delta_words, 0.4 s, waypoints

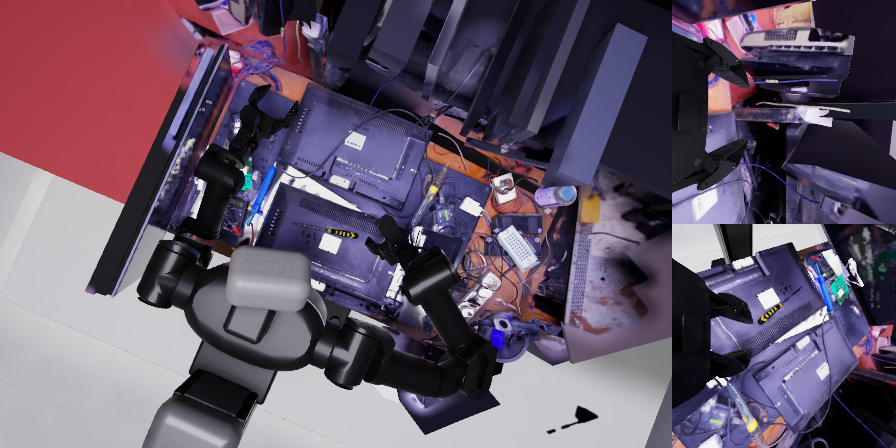R 128 1269 21, -29 90 31, 81 5 59, 48. L -155 1252 463, 50 30 82, 86 -1 -52, 92. Camera 1462, 0 100 4, 100 0 0

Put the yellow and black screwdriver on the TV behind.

R left 62 down 30 away 5 tipnear 8 ccw 24 tipright 11 close 7
